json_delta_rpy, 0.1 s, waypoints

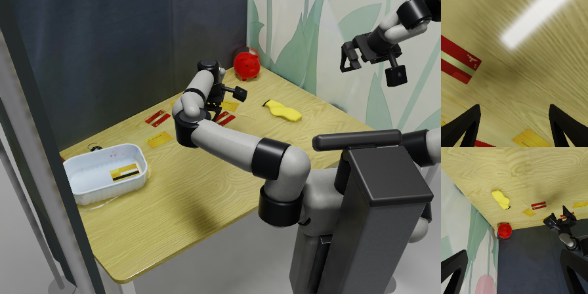R 309 -92 440, 47 18 -87, -34 94 1, 89. L 576 247 103, 0 0 -100, -97 24 -1, 66. Base. Camera -610 351 1031, 74 -8 -67, -11 -99 0

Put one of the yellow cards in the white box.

{"right": {"position": {"x": -0.7, "y": 0.2, "z": -0.2}, "rotation": {"roll": 0.3, "pitch": 0.2, "yaw": -0.1}}, "left": {"position": {"x": -0.3, "y": 0.9, "z": 0.1}, "rotation": {"roll": 0.3, "pitch": 0.5, "yaw": 0.5}, "grip": 0.75}, "base": {"forward": 8.4, "left": 6.0, "turn_left": -0.9}}
